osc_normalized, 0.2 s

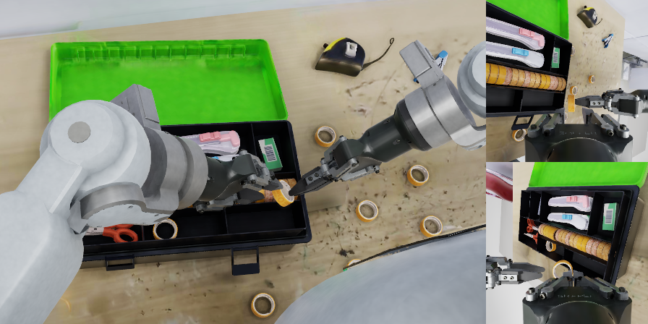R 284 -77 167, -5 70 -71, 5 -71 -70, 3. L 280 -29 202, 5 -70 -71, 4 -71 70, 29. Camera 26 194 932, 37 -25 -90, -26 -95 16

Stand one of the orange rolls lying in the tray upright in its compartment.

[0.000, 0.000, 0.000, 0.000, 0.000, 0.000, 1.00, 0.016, -0.039, -0.063, 0.000, 0.000, 0.000, 0.45]
